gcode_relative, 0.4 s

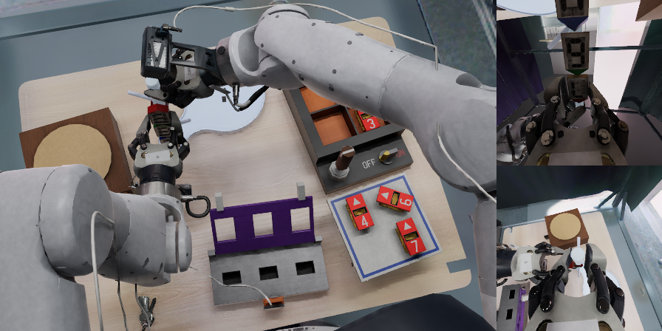R 556 111 243, 19 85 -49, 98 -21 1, 22. L 528 110 172, 95 -14 -27, 15 99 2, 36. Camera 128 39 1029, 32 -7 -95, -21 -98 0

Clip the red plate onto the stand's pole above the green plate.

T1 G91 G1 X0.4 Y0.1 Z0.4 A0.0 B0.0 C0.0 S0.0
T2 G91 G1 X0.4 Y-0.3 Z0.5 A0.0 B0.1 C0.2 S47.3
